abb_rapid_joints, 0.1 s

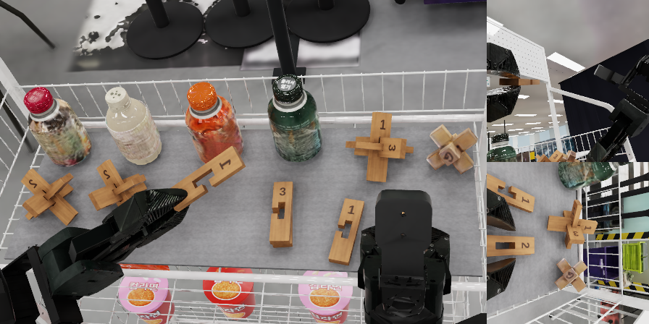R joints -12 -38 42 -99 -59 19 -42, 550 -205 27, 82 -1 -57, -2 -100 0, 36. L joints -41 35 -85 -63 -53 -8 64, 503 32 169, 42 -84 35, 38 -19 -90, 8. Camera 151 -202 733, 56 24 -79, 14 -97 -19
T_ROB_R: MoveAbsJ [-12.0,-38.3,42.0,-98.6,-59.4,18.9,-41.6], vmax, fine, tool0;
T_ROB_R: g_MoveTo 35.6;
T_ROB_L: MoveAbsJ [-41.5,35.4,-85.3,-62.7,-53.1,-8.4,63.9], vmax, fine, tool0;
T_ROB_L: g_MoveTo 7.8;

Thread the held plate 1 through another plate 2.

T_ROB_R: MoveAbsJ [-11.7,-38.2,42.2,-98.1,-59.0,18.2,-41.2], vmax, fine, tool0;
T_ROB_R: g_MoveTo 0.0;
T_ROB_L: g_MoveTo 0.0;
